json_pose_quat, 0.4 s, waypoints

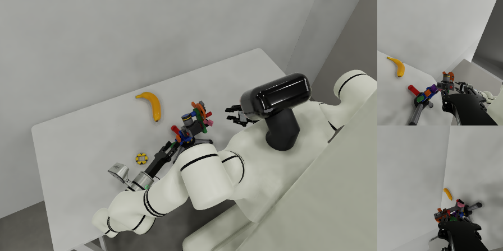R 269 -80 218, 74 56 -37, -43 -3 -90, 27. L 261 171 206, 43 -90 9, -64 -23 73, 54. Camera -176 348 1035, 48 -27 -83, -49 -87 0
{"right": {"position": [0.269, -0.080, 0.218], "rotation": [0.529, -0.691, 0.455, -0.188], "gripper": 0.027}, "left": {"position": [0.261, 0.171, 0.206], "rotation": [0.612, 0.667, -0.100, 0.413], "gripper": 0.054}}

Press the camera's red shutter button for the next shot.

{"done": true}
